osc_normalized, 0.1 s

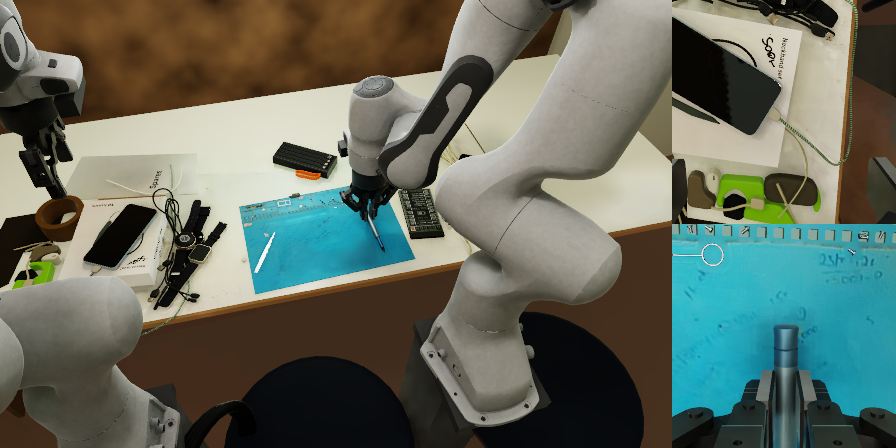R 336 -222 38, 0 -3 -100, 3 -100 3, 10. L 319 312 304, -4 2 -100, -100 1 4, 85. Camera -337 37 849, 62 -17 -76, -26 -96 0

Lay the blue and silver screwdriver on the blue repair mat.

[-0.001, 0.001, -0.012, 0.000, 0.000, 0.000, 1.00, 0.000, 0.000, 0.000, 0.000, 0.000, 0.000, -1.00]
